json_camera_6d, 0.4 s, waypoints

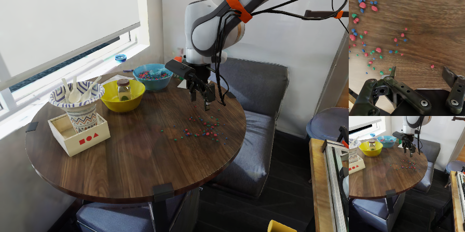R 94 -37 834, 6 87 48, -45 -41 79, 88. Camera 465, -1 -82 -57
{"arm": {"position": [0.094, -0.037, 0.834], "rotation": [-0.892, 0.266, -0.365, -0.448, -0.410, 0.795], "gripper": 0.088}}

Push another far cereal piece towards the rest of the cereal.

{"arm": {"position": [0.091, -0.025, 0.843], "rotation": [-0.902, 0.250, -0.352, -0.428, -0.409, 0.806], "gripper": 0.088}}
